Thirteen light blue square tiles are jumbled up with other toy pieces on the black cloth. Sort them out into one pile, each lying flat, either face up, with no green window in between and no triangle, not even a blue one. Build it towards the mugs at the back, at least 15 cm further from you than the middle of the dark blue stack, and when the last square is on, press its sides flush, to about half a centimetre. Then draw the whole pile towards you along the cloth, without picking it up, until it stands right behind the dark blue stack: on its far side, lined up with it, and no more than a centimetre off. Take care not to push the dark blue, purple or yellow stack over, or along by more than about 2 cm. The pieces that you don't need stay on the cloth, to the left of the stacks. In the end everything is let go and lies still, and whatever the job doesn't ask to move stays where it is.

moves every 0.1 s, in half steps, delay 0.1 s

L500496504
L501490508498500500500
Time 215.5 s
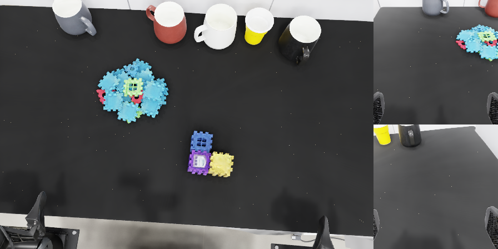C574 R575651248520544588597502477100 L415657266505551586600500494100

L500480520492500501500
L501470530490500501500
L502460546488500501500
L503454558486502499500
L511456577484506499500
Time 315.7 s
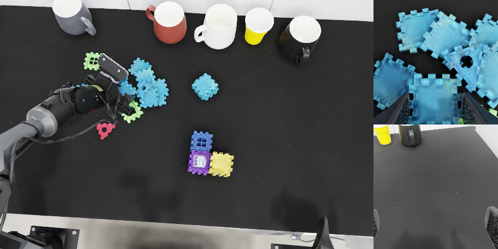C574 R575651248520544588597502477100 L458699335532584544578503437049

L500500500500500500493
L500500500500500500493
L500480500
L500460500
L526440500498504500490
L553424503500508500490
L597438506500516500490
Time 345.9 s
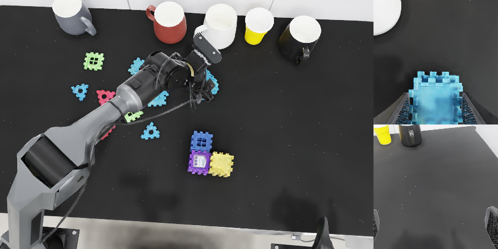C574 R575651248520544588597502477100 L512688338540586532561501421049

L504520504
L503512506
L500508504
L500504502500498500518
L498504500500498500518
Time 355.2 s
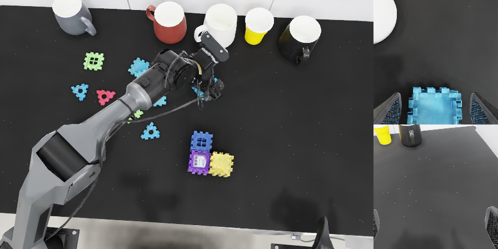C574 R575651248520544588597502477100 L515688340540586532561501421065

L492482499498496500500
L488460497500492500500
L453460488500466500500
L422458481502444498500
L399476475504424498500
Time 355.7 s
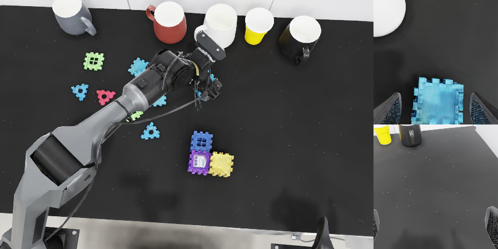C574 R575651248520544588597502477100 L509685338534587537572501430065

L391492473504416498500
L391508473506414495500
L391518475506416495500
L408520480506428495500
L420516483506438497500
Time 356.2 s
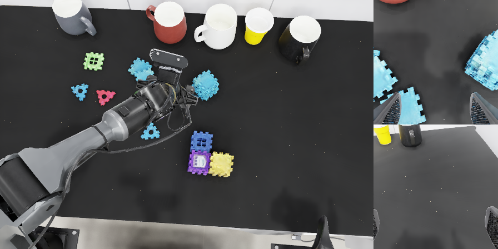C574 R575651248520544588597502477100 L487688332508585551598503480065

L441510487504456500500
L455504490504466500500
L473498494502480500500
L486494497502490500500
L492492499
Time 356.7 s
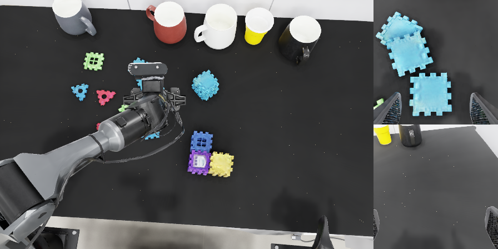C574 R575651248520544588597502477100 L480690330498584554600501501065

L492492499
L492494499
L494494499
L494494501
L496496500
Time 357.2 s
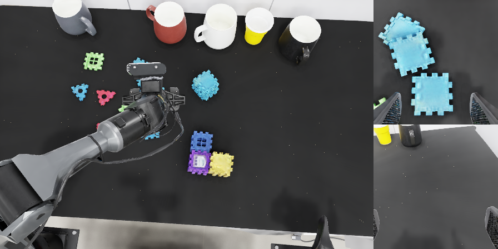C574 R575651248520544588597502477100 L479689330498584554600502502065

hold
hold
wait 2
L499518510500500496500
L498534518501500492500
L496550520501498492500
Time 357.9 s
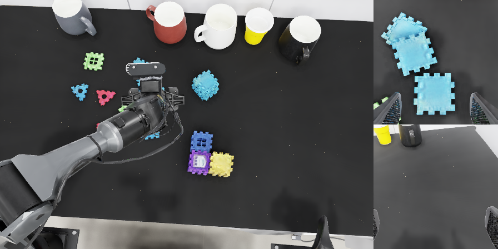C574 R575651248520544588597502477100 L479691331499584555600500502065

L498560520499498492500
L499556514
L501548508
L500532504
L500522502
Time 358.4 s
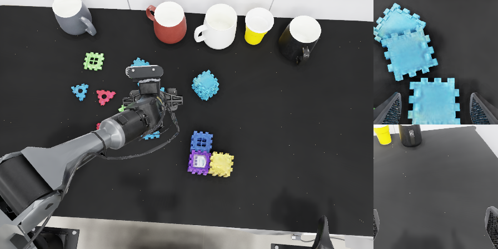C574 R575651248520544588597502477100 L478698333500584555600498503065

L498514502
L498514502
L498514502
L498514502
L498510502
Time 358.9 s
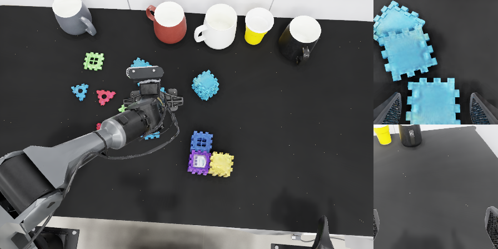C574 R575651248520544588597502477100 L479699333500584555600498503065

L498506500
hold
hold
hold
L500502500500500500476
L500502500500500500476
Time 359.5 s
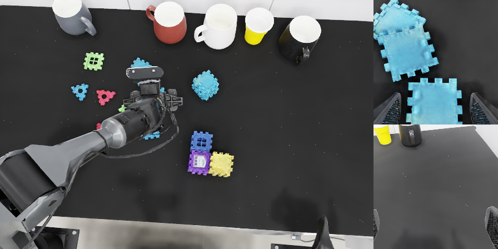C574 R575651248520544588597502477100 L478700333500584554600498503056

L500500500500500500486
L500500500500500500493
L500500500500500500493
L500500498500500500493
L500478500
L500458500
L506420499500508502490
L512386503500514500490
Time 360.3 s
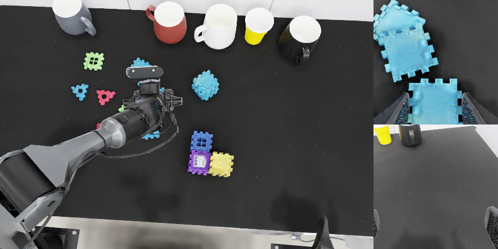C574 R575651248520544588597502477100 L478697333501584554600498502049

L531396507502538502490
L545420508500560502490
L557456509500576504490
L565470512502584502490
L569476512502584500490
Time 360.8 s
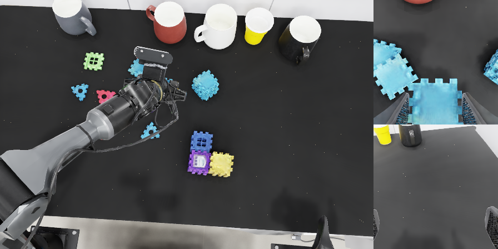C574 R575651248520544588597502477100 L486684334518586549594501465049

L567484512502582500490
L559488511502572500490
L551488508502562500490
L536488503502544500490
L528486500500532500490
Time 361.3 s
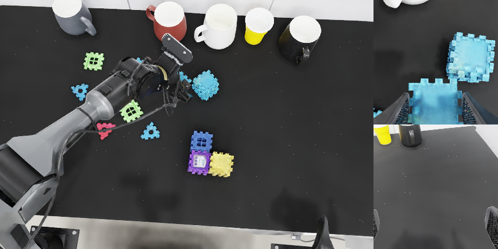C574 R575651248520544588597502477100 L496684337537586535567501426049

L518486500500518498490
L512486499500510498490
L506488499
L506488499
L506488501
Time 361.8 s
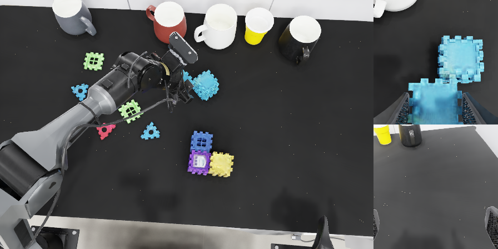C574 R575651248520544588597502477100 L498684337539586532562501421049

L506488501
L504490500
L504492500
L502494500
L500496500
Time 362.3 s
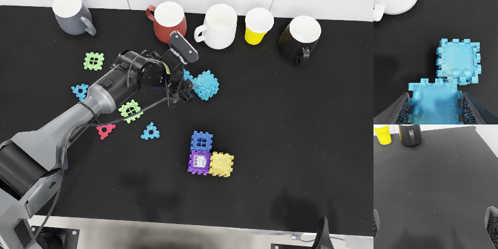C574 R575651248520544588597502477100 L498683337540586532561500421049

hold
hold
L524502502
L549504506
L571508508
L585516503500498502490
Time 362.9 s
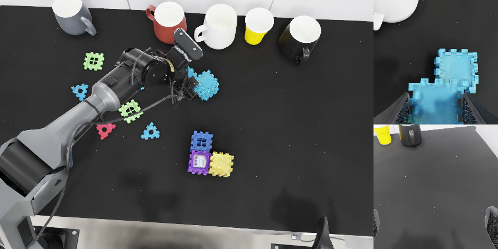C574 R575651248520544588597502477100 L504682338541585532561500421049

L564520500
L540524498
L516524501
L506524499
L504516500
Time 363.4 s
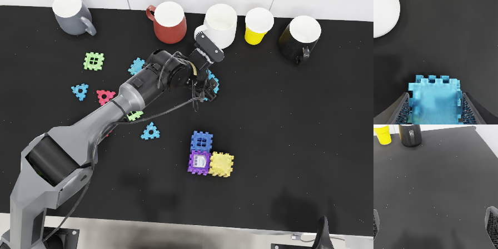C574 R575651248520544588597502477100 L512687338540586532562500421049

L504510500
L502510500502500500518
L502510498502500500518
L502508498500500502513
hold
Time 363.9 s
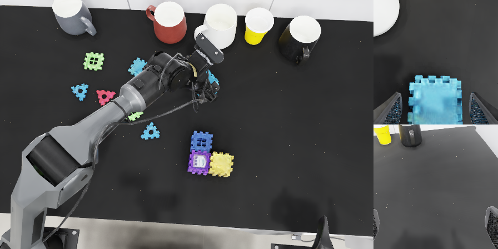C574 R575651248520544588597502477100 L513688338540586532562501421065

hold
hold
L500496502
L496478500
L490462501
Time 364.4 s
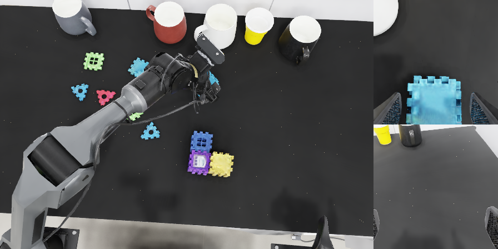C574 R575651248520544588597502477100 L513687338540586532562501421065

L446462507502510504500
L405464514505520506500
L365484522507528507500
L349504523507530507500
L355522519507530505500
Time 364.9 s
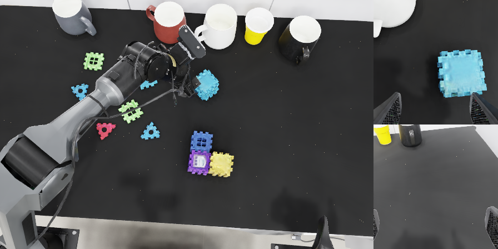C574 R575651248520544588597502477100 L494683341539587528551505414065

L367526520507530505500
L391522518506526503500
L409518514506522503500
L434512506504516502500
L454506502504512500500
